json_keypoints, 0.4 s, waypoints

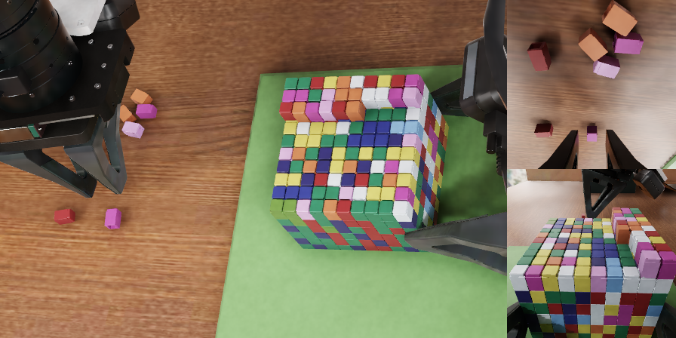R 326 10 28, -2 99 -14, 100 2 0, 81. L 320 230 27, -28 -4 -96, 13 -99 0, 19. Camera 25 -203 698, 37 41 -83, 18 -91 -37
{"right": {"points": [329.1, -108.9, 44.3, 275.9, 8.7, 28.0, 376.5, 11.2, 27.9]}, "left": {"points": [353.9, 234.8, 142.0, 323.0, 210.7, 26.9, 317.8, 249.2, 26.8]}}

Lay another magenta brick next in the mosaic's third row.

{"right": {"points": [330.2, -109.0, 44.4, 277.5, 8.5, 29.3, 375.8, 11.3, 27.8]}, "left": {"points": [348.5, 231.2, 129.7, 315.3, 207.6, 15.1, 310.0, 246.6, 15.3]}}
